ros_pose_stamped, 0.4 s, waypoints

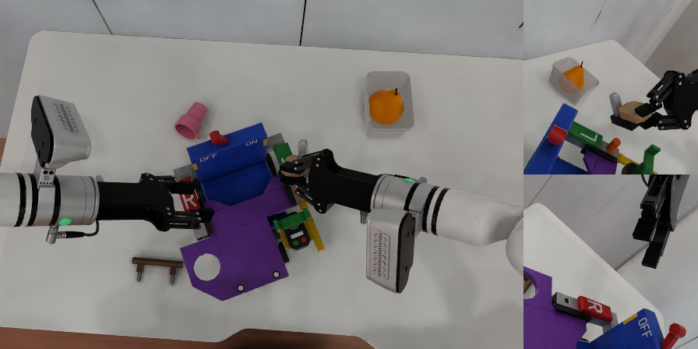R 373 -19 243, 36 81 -47, 70 10 70, 14. L 322 114 275, 16 -78 -60, -75 -49 45, 54. Camera 160 18 920, 30 1 -95, 2 -100 0
right_pose: {position: {x: 0.3734, y: -0.0189, z: 0.2431}, orientation: {x: -0.434, y: -0.739, z: -0.512, w: 0.060}}
right_gripper: {position: 0.0137}
left_pose: {position: {x: 0.3223, y: 0.1140, z: 0.2748}, orientation: {x: 0.828, y: -0.340, z: 0.248, w: 0.371}}
left_gripper: {position: 0.0542}

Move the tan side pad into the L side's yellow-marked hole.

right_pose: {position: {x: 0.3934, y: -0.0185, z: 0.2131}, orientation: {x: -0.197, y: -0.920, z: -0.317, w: -0.118}}
right_gripper: {position: 0.0000}
left_pose: {position: {x: 0.3173, y: 0.1679, z: 0.3008}, orientation: {x: 0.768, y: -0.579, z: 0.211, w: 0.176}}
left_gripper: {position: 0.0540}
